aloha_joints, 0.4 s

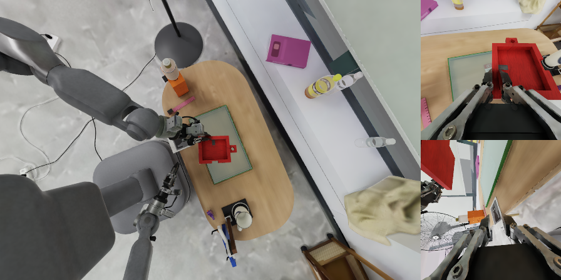R joints -70 58 -40 79 105 23 -26, 221 44 57, 66 68 -33, -14 -33 -94, 29. L joints 49 -40 26 -113 -66 21 -32, 427 105 180, 62 -33 -72, -32 -94 16, 14. Camera 411 54 841, 2 6 -100, 93 -37 0
[0.850, -0.700, 0.457, -1.964, -1.156, 0.369, -0.563, 0.16, -1.222, 1.007, -0.689, 1.380, 1.831, 0.404, -0.455, 0.33]

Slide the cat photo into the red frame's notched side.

[0.850, -0.700, 0.457, -1.964, -1.156, 0.369, -0.563, 0.00, -1.262, 1.161, -0.675, 1.078, 1.896, 0.331, -0.781, 0.34]
